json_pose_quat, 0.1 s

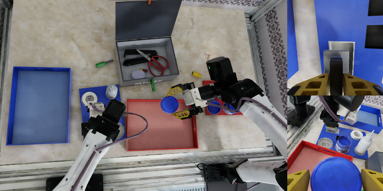R 263 -26 202, -19 87 -45, 95 27 12, 59. L 195 241 54, 9 23 -97, 8 -97 -23, 13. Camera 153 202 860, 20 -19 -96, -5 -98 19
{"right": {"position": [0.263, -0.026, 0.202], "rotation": [0.386, -0.486, -0.698, -0.358], "gripper": 0.059}, "left": {"position": [0.195, 0.241, 0.054], "rotation": [0.116, -0.992, -0.036, -0.047], "gripper": 0.013}}

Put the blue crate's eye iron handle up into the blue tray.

{"right": {"gripper": 0.019}, "left": {"position": [0.195, 0.242, 0.041], "rotation": [0.114, -0.991, -0.042, -0.054], "gripper": 0.000}}
